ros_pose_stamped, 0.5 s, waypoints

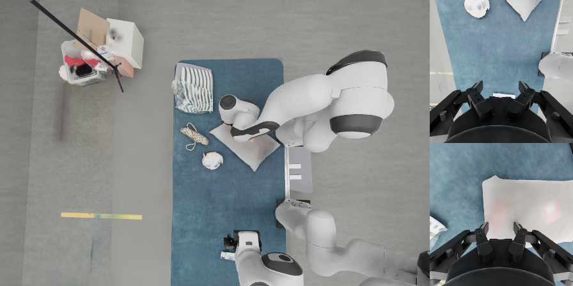R 362 -285 62, -12 10 -99, -74 65 16, 60. L 332 251 312, 1 2 -100, -100 -1 -1, 85. Camera 449 -99 1078, 0 -7 -100, -100 -3 0
right_pose: {position: {x: 0.3617, y: -0.2848, z: 0.0615}, orientation: {x: 0.409, y: -0.909, z: -0.073, w: 0.036}}
right_gripper: {position: 0.0595}
left_pose: {position: {x: 0.3323, y: 0.2514, z: 0.3119}, orientation: {x: -0.709, y: 0.705, z: 0.005, w: 0.012}}
left_gripper: {position: 0.0850}

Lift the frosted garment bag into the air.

right_pose: {position: {x: 0.3632, y: -0.2838, z: 0.0498}, orientation: {x: 0.421, y: -0.903, z: -0.078, w: 0.037}}
right_gripper: {position: 0.0259}
